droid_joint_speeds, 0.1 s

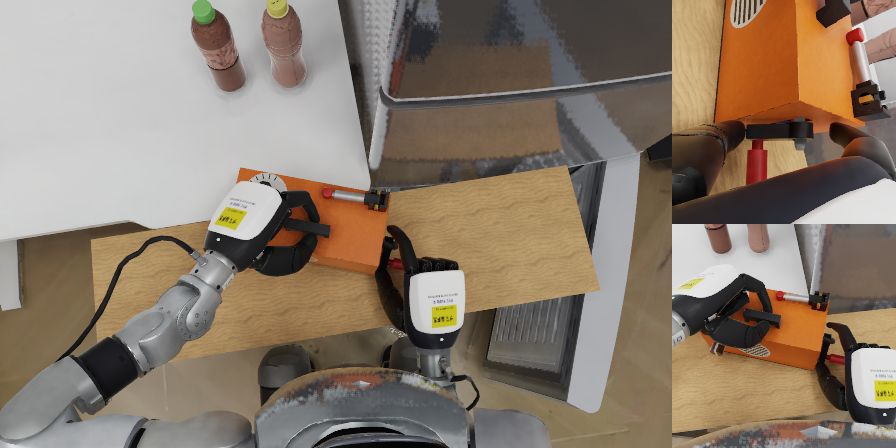R joints 42 -11 25 -4 -74 1 -55, 238 -69 76, 71 47 -52, 65 -17 74, 76, tips -18 79 195, -21 169 201, -18 100 111, -38 101 108, -57 106 101. L joints -19 81 -61 -30 -9 5 22, 274 47 132, -1 -78 -63, 97 -16 19, 16, tips 10 106 187, 12 137 193, 12 102 112, 31 108 109, 50 113 101. Camera 117 22 891, 21 -1 -98, -5 -100 0

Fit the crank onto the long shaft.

[0.00, -0.03, -0.03, 0.00, 0.02, -0.02, -0.02, 0.17, 0.000, 0.000, 0.000, 0.000, 0.000, 0.000, 0.000, 0.000, 0.000, 0.000, 0.000, 0.000, 0.000, 0.000, 0.000, 0.00, 0.01, 0.00, -0.01, -0.01, 0.00, 0.00, 1.00, 0.000, 0.000, 0.000, 0.000, 0.000, 0.000, 0.000, 0.000, 0.000, 0.000, 0.000, 0.000, 0.000, 0.000, 0.000]
